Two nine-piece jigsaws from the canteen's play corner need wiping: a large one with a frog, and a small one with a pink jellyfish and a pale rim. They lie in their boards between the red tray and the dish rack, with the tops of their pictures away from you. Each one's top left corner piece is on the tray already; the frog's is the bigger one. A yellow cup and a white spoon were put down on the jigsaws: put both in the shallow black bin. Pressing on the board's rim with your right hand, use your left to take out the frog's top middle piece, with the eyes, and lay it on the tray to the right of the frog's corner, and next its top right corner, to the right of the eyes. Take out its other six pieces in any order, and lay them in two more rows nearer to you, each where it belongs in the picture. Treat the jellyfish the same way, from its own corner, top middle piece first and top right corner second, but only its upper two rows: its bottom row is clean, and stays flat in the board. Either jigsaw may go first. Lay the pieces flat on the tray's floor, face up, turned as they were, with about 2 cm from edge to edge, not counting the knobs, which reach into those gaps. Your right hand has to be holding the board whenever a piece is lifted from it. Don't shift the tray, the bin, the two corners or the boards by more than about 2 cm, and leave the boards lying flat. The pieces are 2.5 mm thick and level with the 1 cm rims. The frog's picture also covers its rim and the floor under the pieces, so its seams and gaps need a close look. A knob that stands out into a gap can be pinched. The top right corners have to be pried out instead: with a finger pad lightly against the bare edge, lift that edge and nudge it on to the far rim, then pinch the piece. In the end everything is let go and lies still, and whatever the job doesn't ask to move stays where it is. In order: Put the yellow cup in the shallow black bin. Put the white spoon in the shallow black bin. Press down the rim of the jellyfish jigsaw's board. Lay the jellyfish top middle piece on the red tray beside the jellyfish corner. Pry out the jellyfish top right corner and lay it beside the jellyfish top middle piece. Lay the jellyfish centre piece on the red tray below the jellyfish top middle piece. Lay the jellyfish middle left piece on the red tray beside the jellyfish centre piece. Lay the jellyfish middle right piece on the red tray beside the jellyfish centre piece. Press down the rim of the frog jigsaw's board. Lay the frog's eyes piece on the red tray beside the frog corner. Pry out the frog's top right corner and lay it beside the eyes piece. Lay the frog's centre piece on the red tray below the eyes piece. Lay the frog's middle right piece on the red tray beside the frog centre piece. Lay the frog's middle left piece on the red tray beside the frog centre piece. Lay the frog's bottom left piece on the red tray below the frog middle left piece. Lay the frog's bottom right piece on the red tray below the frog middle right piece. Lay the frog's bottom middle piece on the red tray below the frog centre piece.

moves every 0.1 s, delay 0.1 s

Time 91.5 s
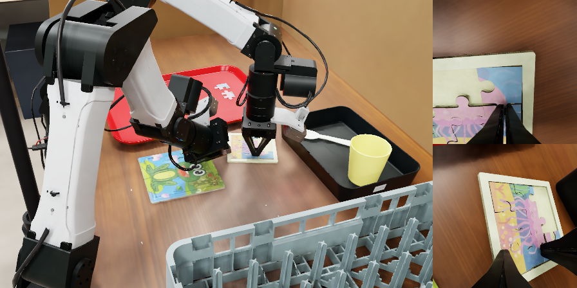C535 R505642440559563551580445476000 L521643436497600501489501401004

R499506496 L499502503
R499506496 L499502502
R499506496 L502489502499500497500
R499506496 L506476501499500494500
R499506496 L508467501498500491500
R499506496 L510457501498500488500
R499506496 L510452500498500487500
R499506496 L511449500498500487500
R499506496 L509457500498500489500
